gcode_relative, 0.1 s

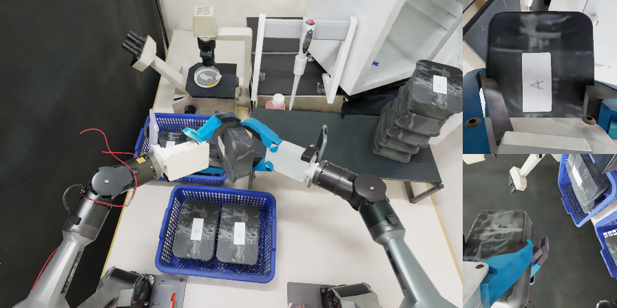R 303 5 355, 51 84 -20, -37 1 -93, 93. L 297 36 360, 64 -72 -27, 38 0 92, 120. Camera -81 7 915, 53 3 -85, 6 -100 0

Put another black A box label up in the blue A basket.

T1 G91 G1 X0.0 Y0.0 Z0.0 A0.0 B0.0 C0.0 S109.1
T2 G91 G1 X-0.5 Y-0.8 Z-1.4 A0.5 B-0.3 C-0.1 S102.1
